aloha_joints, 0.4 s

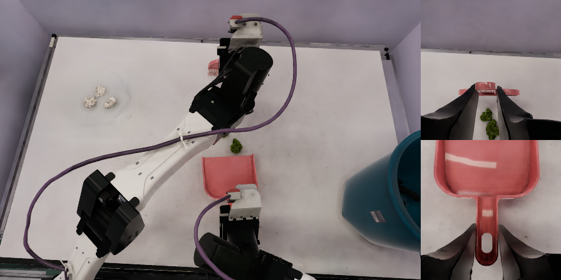R joints 68 82 47 -27 41 52, 197 -57 89, 75 8 -66, 9 -100 -1, 25. L joints -42 138 127 -7 -42 -12, 568 -38 217, 97 5 -22, 6 -100 0, 21. Camera 147 2 763, 34 1 -94, 4 -100 1
[-0.728, 2.410, 2.221, -0.117, -0.738, -0.217, 0.25, 1.195, 1.434, 0.819, -0.473, 0.720, 0.915, 0.30]

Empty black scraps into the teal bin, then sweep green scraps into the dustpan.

[-0.728, 2.410, 2.221, -0.117, -0.738, -0.217, 0.00, 1.169, 1.491, 0.816, -0.448, 0.711, 0.930, 0.00]
